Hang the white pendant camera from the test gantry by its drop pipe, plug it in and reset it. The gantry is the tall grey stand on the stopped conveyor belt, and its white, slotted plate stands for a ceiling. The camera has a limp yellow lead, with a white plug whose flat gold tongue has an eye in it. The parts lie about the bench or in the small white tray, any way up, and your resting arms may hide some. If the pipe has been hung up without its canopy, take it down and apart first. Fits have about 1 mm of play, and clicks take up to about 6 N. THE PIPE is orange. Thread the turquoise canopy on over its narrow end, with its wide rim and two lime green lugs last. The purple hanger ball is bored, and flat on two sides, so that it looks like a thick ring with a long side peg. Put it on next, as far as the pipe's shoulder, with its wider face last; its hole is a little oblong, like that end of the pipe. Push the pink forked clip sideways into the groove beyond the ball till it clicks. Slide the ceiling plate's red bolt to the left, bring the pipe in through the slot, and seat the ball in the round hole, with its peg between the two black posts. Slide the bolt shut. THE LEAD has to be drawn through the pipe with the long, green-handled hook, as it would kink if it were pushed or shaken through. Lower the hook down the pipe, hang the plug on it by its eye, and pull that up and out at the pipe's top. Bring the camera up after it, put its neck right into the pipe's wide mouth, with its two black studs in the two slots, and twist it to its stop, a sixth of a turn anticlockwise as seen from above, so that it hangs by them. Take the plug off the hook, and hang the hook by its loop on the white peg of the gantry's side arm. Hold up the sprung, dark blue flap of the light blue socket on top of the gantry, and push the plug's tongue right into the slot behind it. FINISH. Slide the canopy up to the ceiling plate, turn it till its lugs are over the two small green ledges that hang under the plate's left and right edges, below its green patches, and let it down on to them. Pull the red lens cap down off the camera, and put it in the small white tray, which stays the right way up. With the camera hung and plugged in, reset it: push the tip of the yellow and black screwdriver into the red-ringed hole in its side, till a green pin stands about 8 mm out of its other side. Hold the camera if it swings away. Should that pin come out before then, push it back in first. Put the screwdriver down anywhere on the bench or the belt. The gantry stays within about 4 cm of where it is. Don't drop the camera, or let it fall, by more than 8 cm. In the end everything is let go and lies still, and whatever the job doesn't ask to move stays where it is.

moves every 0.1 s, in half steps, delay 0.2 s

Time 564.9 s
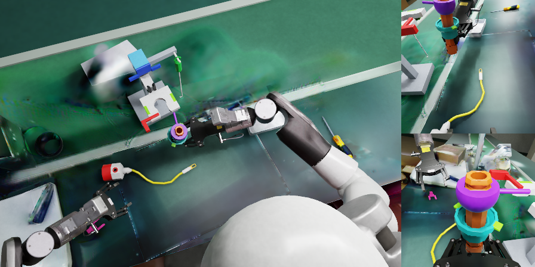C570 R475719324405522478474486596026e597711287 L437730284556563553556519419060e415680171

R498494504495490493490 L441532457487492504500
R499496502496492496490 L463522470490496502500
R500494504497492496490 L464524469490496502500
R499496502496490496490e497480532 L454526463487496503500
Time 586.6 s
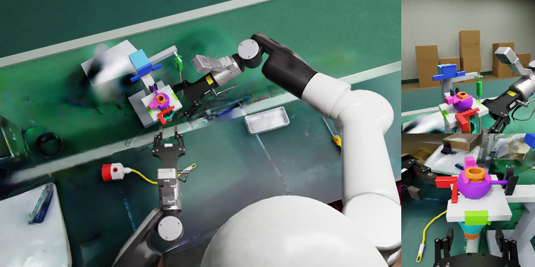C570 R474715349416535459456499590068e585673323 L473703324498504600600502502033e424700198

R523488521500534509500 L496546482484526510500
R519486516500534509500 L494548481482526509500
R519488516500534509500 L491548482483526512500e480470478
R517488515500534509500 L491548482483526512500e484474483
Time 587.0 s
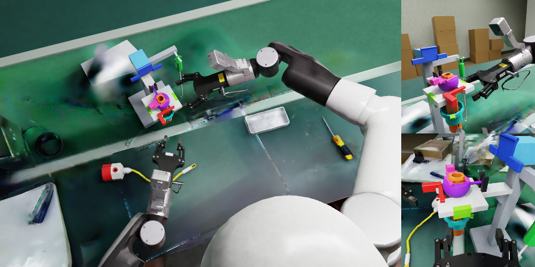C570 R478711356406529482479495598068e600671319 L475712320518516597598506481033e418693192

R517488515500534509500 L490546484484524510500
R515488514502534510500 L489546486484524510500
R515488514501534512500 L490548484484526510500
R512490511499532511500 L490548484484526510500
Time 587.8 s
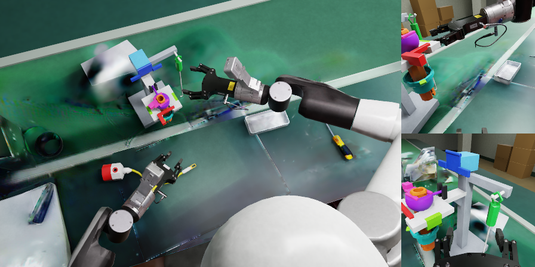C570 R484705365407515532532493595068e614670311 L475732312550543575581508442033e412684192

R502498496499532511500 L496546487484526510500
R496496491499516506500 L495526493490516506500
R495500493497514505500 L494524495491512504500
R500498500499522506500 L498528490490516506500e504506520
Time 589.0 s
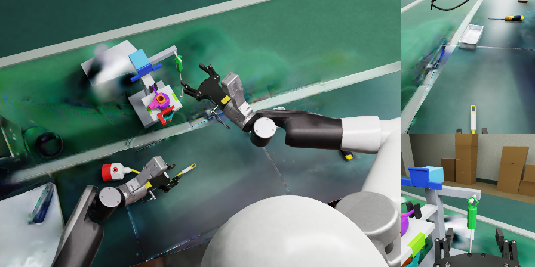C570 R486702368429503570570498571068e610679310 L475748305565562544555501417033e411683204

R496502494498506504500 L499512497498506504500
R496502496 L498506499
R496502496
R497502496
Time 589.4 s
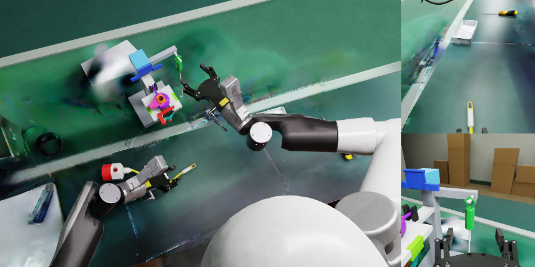C570 R486702368433501574574499567068e608681310 L475750304566564539551499414033e412683206

R497502496
R497502496
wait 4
R488502510500500500470 L512512508
R474502520500500500470 L522524513
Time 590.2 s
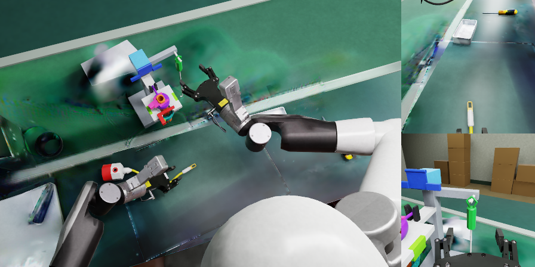C570 R486702367432501574574500568068e607682310 L475751304566564539551500414033e412683206

R478498516500500500479 L521518508
R481494515500500500495 L517516506498498499500
R481494520 L517516511
R479492519 L521518508
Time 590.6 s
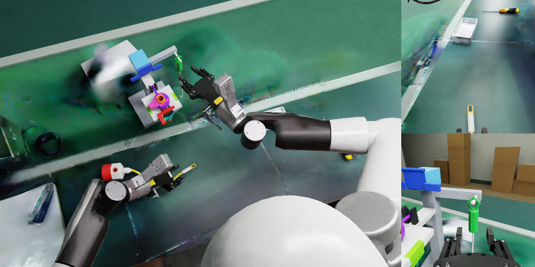C570 R483703370433502574574500567039e604683311 L477754306566565539551500414033e413685209

R487494512 L512512504
R490494511 L510510503
R491494513 L511510505
R488494514 L513510505
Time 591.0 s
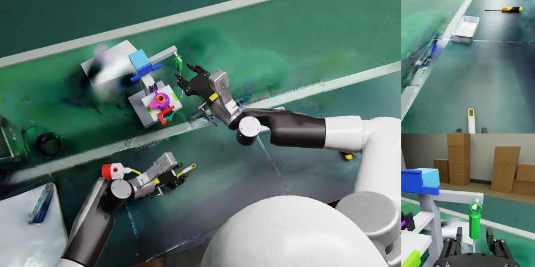C570 R480703372433502574574500567039e601684312 L480756308565565539552499415033e415686211

R489496512 L511510505
R489494512 L511510505
R491494513 L511510505
R494494508 L508506502
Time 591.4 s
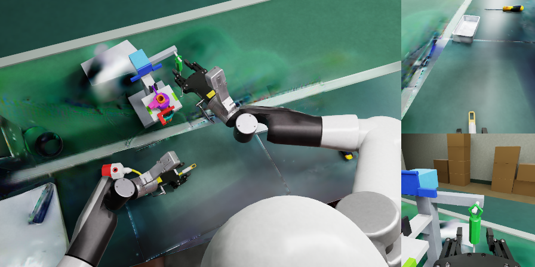C570 R478703374433502574574500567039e599685313 L482758309565565539552499415033e416687212

R498494504 L503502499
R499496502
R499496502
R499494502
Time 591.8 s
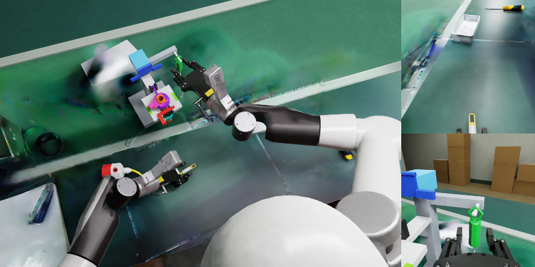C570 R477703375433502574574500567039e598685313 L483759309566565539552499415033e417688213

R499494502
R499496502
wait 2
R500498500500500500461 L502500501500500500467
R500500500500500500461 L502500501500500500467
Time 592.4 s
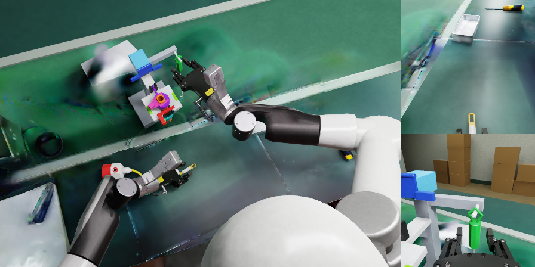C570 R477702376433502574574500567039e598685313 L483759309566565539552499415033e417688213

R500500500500500500474 L502500501500500500479
R500500500500500500483 L502500501500500500490
R500500500500500500483 L502500501500500500490
R500500500500500500483 L500500500500500500490
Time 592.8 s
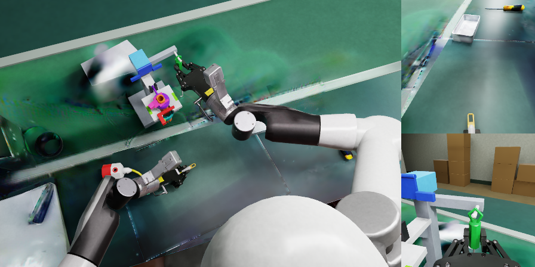C570 R477702376433502574574500567018e599685313 L483759309565565539552499415011e416688213

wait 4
R504496496 L500488500
R508490488502500501490 L500474500
R515490483 L499468502
R516492481 L498470504
R513494482 L499476502
R509498491 L498484504
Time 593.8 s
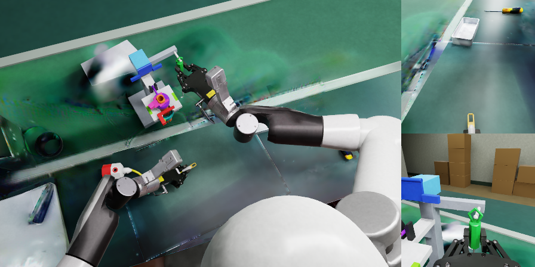C570 R478700373432501574574500568018e600684313 L483756309565565539552499415011e416687212

R508502493 L498488504
R509504491 L498486504
R511502488 L499482502
R511502488 L499482502
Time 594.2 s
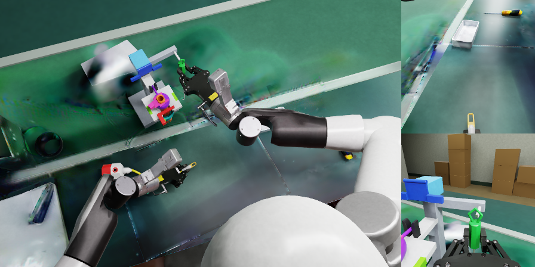C570 R479699371432501574574500568018e602684312 L483753309565565539552499415011e415686212

R511504488 L496484503
R509506491 L498488504
R504506496 L498492504
R503504499 L499494502
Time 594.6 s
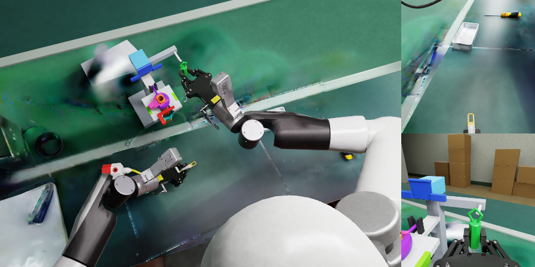C570 R481699368432501574574500568018e603683312 L483751309565565539552499414011e414685212

R503504499 L499494502
R503504499 L499494502
R503504499 L499496502
hold
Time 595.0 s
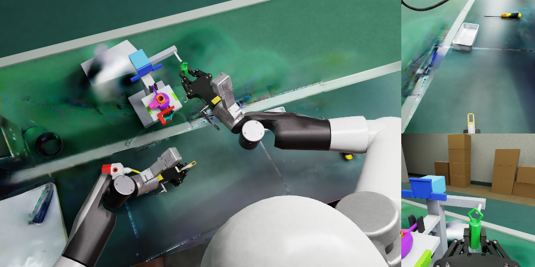C570 R481699368432501574574500568018e604683312 L483750309565565539552499415011e414685212

hold
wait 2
R498470495501490498490 L492496507504492497490
R498440490501480498490 L486492515510482494490
R500420496502478501490 L484492514511478492490
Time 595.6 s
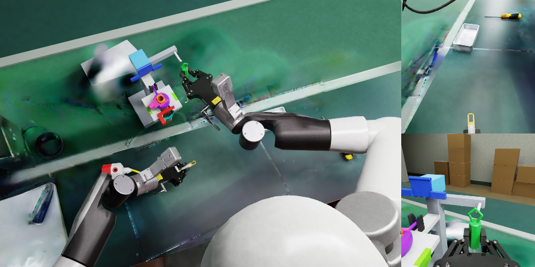C570 R481699367431502573573500569018e605682312 L483750310565564540553499415011e414685211

R500418496502478501490 L487494512511478492490
R499418493502478501490 L487492513512478490490
R500418496503478499490 L487492512512480490490
R500420496503478499490 L485492512511478492490
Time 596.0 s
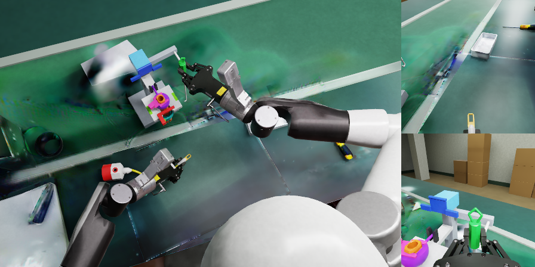C570 R480686364420503560560500580018e611674311 L479747313561557555565503424011e414687205

R500416496504478502490e519476494 L485492512511478492490
R499418493502478501490e514482494 L487494512511480492490
R497424492500480500490 L487494513511478492490
R496420489502480501490 L487492513511478492490
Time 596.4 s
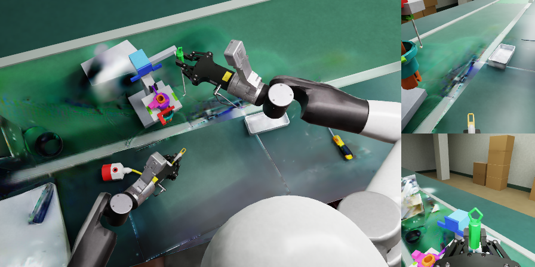C570 R479671362411503545545499589018e615667311 L476745317554548569577505436011e415690200

R495420488504480502490 L487492513511480492490
R486424484502482501490 L487492513512478490490e520524479
R478426478502484501490 L487492513512478490490e522528480
R472426470501484503490 L489492512512480490490
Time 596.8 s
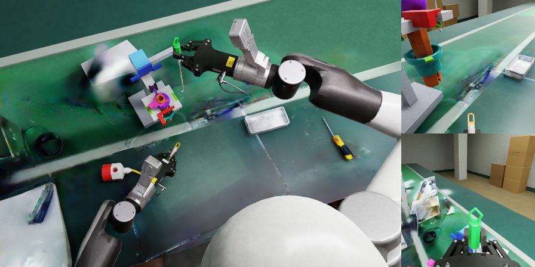C570 R478658359405504532532499595018e615664311 L472743320545539580586505449011e417693196

R468434466501488503490 L488492514511480492490
R466444465501490503490 L489494512510480494490
R470452467502492501490 L493496510508484493490
R475460474 L494496508507488495490
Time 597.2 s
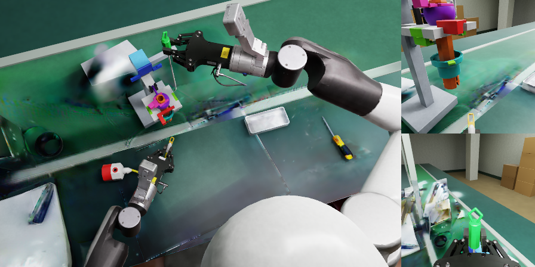C570 R473646353403504523523499597018e611664315 L469740323534529589593504464011e421697193

R486472484501496503490e479510510 L496500504504492497490
R487482482e483514507 L495500506504490497490
R484492483499496502490 L492496507506488496490
R482492482 L495498506506490496490
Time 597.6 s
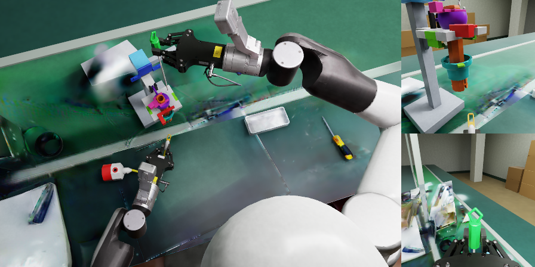C570 R469640349402504520520498598018e606664317 L467739325527525593596502472011e423699193

R487492487 L496500504504492497490
R488492487500496500490 L496500504504494497490
R488492487 L496498504504494497490
R488492487 L496500504504492497490
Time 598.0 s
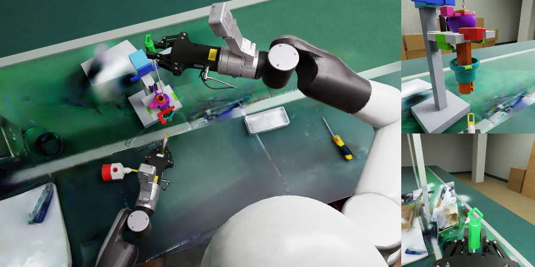C570 R466639346402503518518499598018e604666318 L466738326521520595598501478011e425701193

R488492487 L496500504504494497490
R492494489 L498502504
R496496494
R497498496
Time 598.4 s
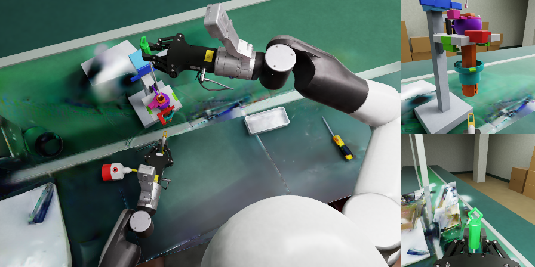C570 R464638345402503517517499598018e602666319 L465738327518518597598500482011e426703193

hold
hold
hold
hold
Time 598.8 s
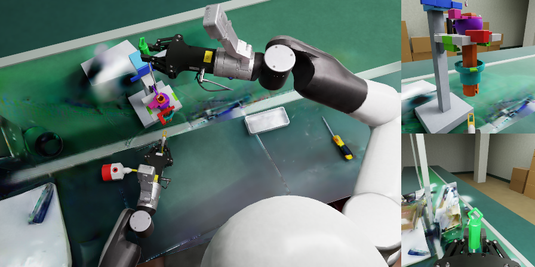C570 R464638344402503517517499599018e602666319 L465738327518518597598499482011e427703193

R503506504
R504510504498498499490
R504510504
R504512506
R504516504
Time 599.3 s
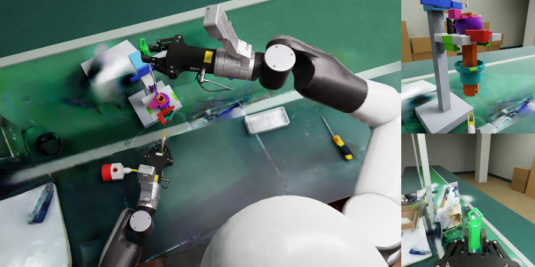C570 R464639344401504516516499599018e602666319 L465738327518518597598499482011e427703193

R503512504
R501512503
R502514501
R502512501
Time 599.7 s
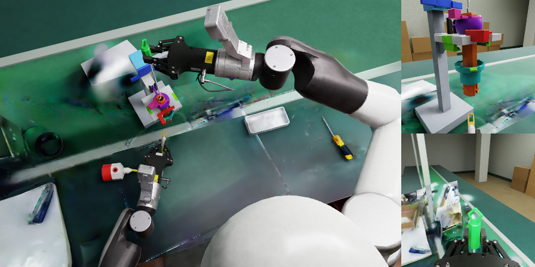C570 R464641345401504516516500599018e603666319 L465738327518518597598499482011e427703193

R502512501
R502514501
R502514501
R502508501
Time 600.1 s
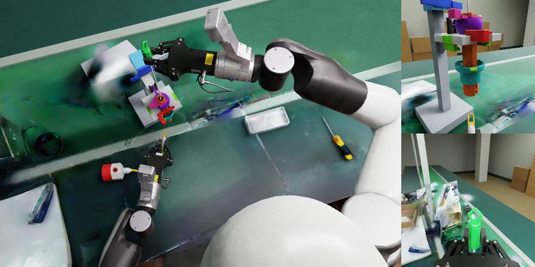C570 R465642345401504516516500599018e603667318 L465738327518518597598499482011e427703193

hold
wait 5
R500530500499498502490 L502498501502498501490
R503560499499496502490 L503498504
R502558501 L504500504
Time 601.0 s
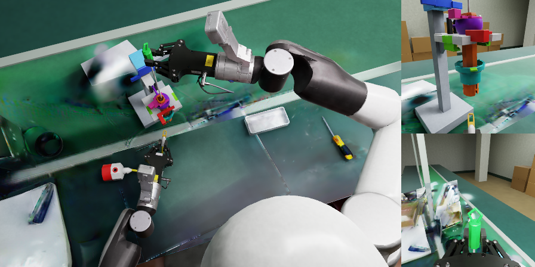C570 R465644345401503516516499599018e604667318 L465738328517518597598500482011e427703193

R503556504498494499490 L503500504502498501490
R504564502500492500490 L502498505
R502558505 L503500504
R503556504498494499490 L503502504501500503490
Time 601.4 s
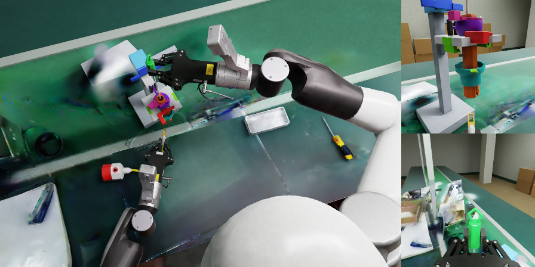C570 R465655344401502511511499599018e606670316 L465738328516516597599500484011e427704194

R502562501499492502490 L504500504503498504490
R503558504 L504498504
R500552500498494499490e496526494 L505500503
R500552500500492500490e495528493 L503502504
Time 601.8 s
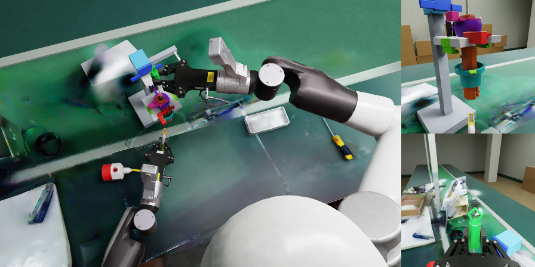C570 R466667345400502507507500600018e607672315 L465737329515515598599502485011e428704194

R501552503497494501490 L504500504502500501490
R501528503 L504500502
R499526502 L504500502
R498526499500498500490
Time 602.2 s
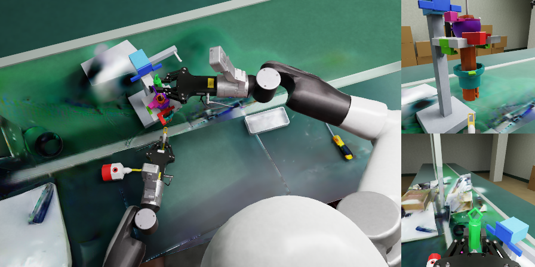C570 R466676345400502503503500600018e607676313 L466737330515515598599502485011e429705195

R498528499498496499490
R500520500 L502500501501498503490
R500516500 L504500502
R498516499499498502490 L504500502
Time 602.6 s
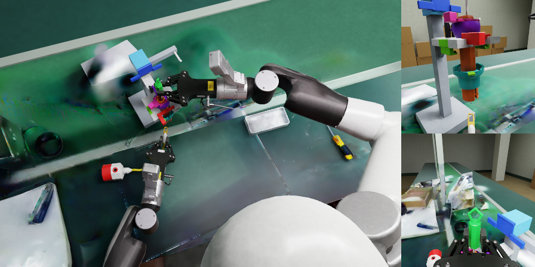C570 R466681345400502501501500600018e606678313 L466737330514514598599502485011e429705195

R498516499
R499516502 L501500503
R500514500500498500490
R498508499
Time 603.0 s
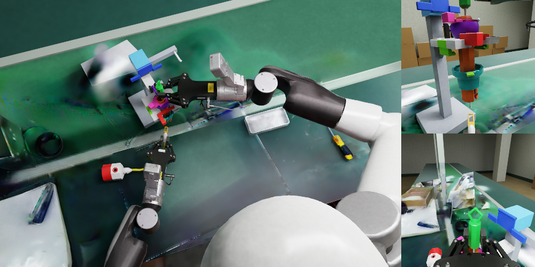C570 R466684345400502500500500600018e606679313 L466737330514514598599503486011e429705196

hold
hold
hold
hold
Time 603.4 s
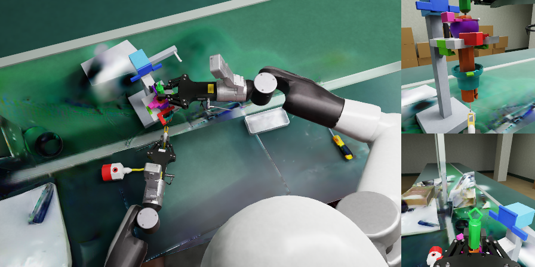C570 R466685345400502499499500600018e605679313 L466737331514514598599503486011e429705196

L500500504500502500490
L499500511499506502490
L498498513499506502490
L498498513
L503498513
L504498513
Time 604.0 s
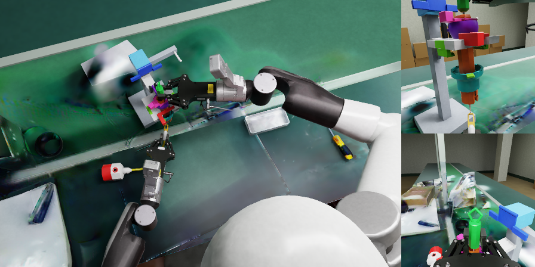C570 R466685345400502499499500600018e605679313 L466737333516515598598504483011e429705197

L503500513
L503504513
L501508507
L502510501
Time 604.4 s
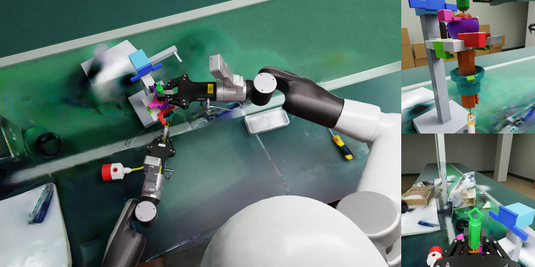C570 R466685345400502499499500600018e605679313 L466737335516515598598504483011e429705199

L503506499
L503502499
hold
hold
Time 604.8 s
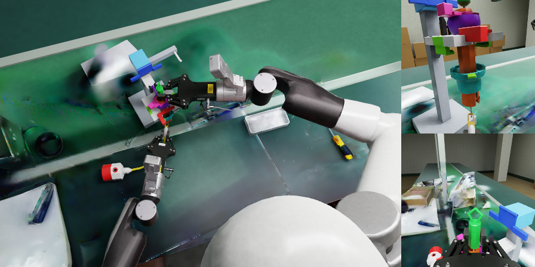C570 R466685345400502499499500600018e605679313 L466739336516515598598504483011e430705200

hold
L503502499500502500527
L501502498500502500527
L498500499500500500521
L498500499500500500505
hold
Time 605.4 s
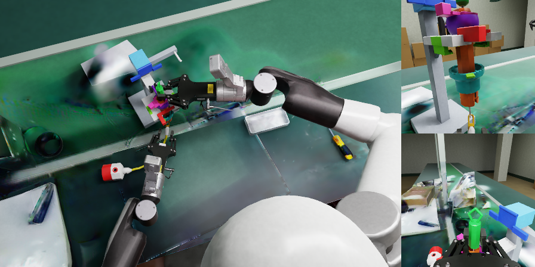C570 R466685345400502499499500600018e605679313 L467739336517515597598504482034e430705200

hold
hold
hold
hold
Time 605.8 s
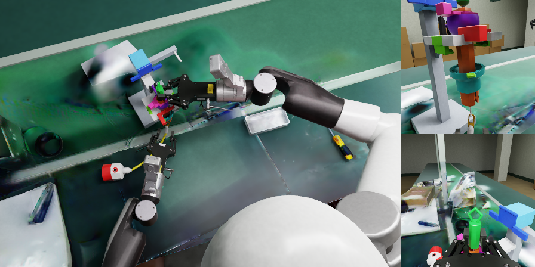C570 R466685345400502499499500600018e605679313 L466739336517515597598504482036e430705200

hold
hold
L496494473500500500533
L490486444500500500533
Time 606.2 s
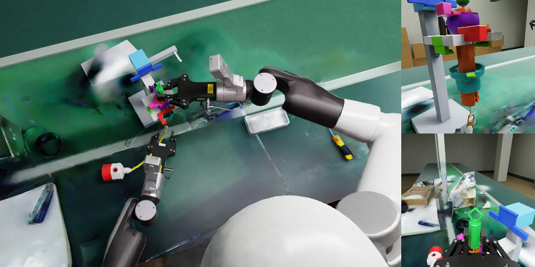C570 R466685345400502499499500600018e605679313 L467739336517515597598504482036e429705199

L485486427500500500522
L479486436492506507506
L472488444483512516500
L468488466482516522500
